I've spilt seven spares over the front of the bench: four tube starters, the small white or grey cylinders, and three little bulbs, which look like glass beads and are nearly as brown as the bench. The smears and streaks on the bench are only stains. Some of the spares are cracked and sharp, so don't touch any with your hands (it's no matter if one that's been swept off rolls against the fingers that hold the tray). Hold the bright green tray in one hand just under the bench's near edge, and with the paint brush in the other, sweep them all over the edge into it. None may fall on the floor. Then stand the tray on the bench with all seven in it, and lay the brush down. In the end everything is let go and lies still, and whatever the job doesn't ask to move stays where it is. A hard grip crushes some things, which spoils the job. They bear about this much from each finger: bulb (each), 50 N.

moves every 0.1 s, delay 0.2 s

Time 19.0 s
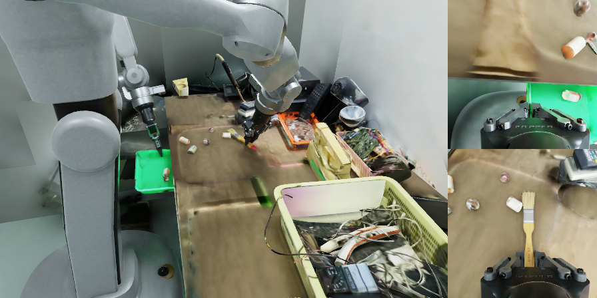C532 R511645486478589539587500549017e507527387 L439663501533581452515445418005e391523575

R459498475500502500490e494512459
R456498477501502502490
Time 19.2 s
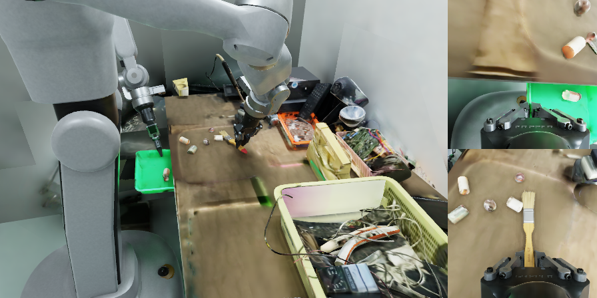C532 R504645481480590539588499548017e506528379 L439663501533581452515445418005e391523575

R458498478501502501490
R463499479
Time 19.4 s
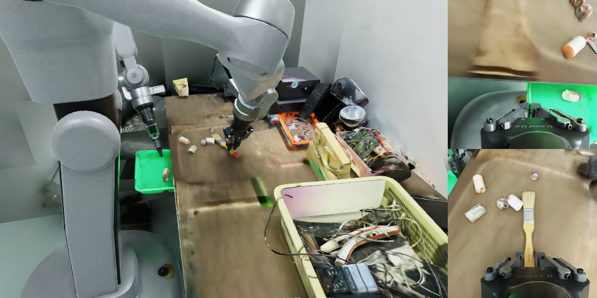C532 R496645476479589540589500546017e505530372 L439663501533581452515445418005e391523575

R465499480500501501490
R469500481500502501490
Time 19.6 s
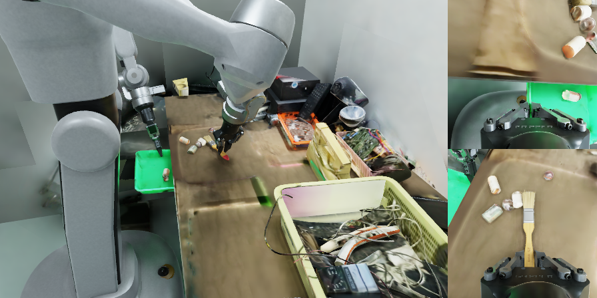C532 R489645473480589540589500545017e503531366 L439663501533581452515445418005e391523575

R469500482
R469500482500501501490e496499485
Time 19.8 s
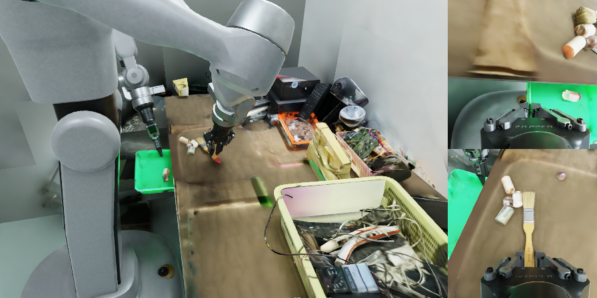C532 R483644469481589541590500543017e502532362 L439663501533581452515445418005e391523575

R470500482500502500490e497497486
R472500482
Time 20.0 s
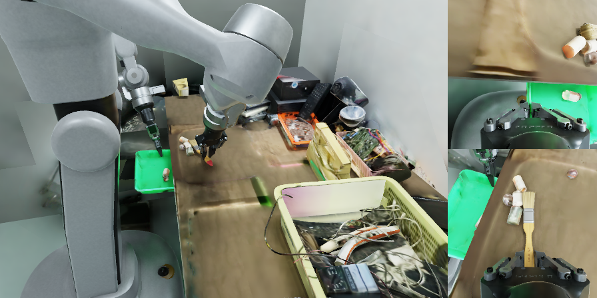C532 R477645466481589541591500542017e501532359 L439663501533581452515445418005e391523575

R472500483
R474500485500501501490
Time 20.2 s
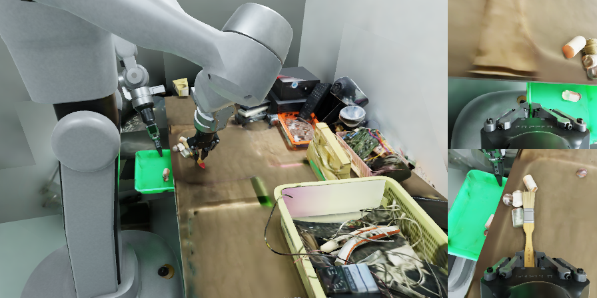C532 R472645462482589541591499541017e500532356 L439663501533581452515445418005e391523575

R476500485
R477500486500501500490e500495495
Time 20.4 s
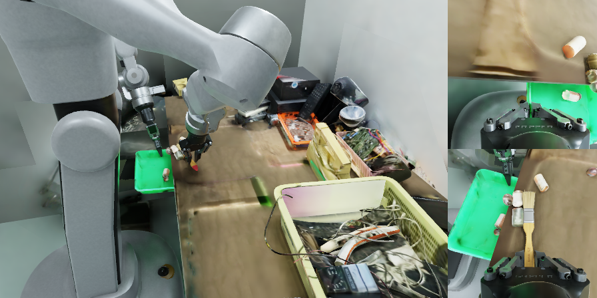C532 R467645460482589542591500541017e499532353 L439663501533581452515445418005e391523575

R477500486500502500490e502493497
R484491490
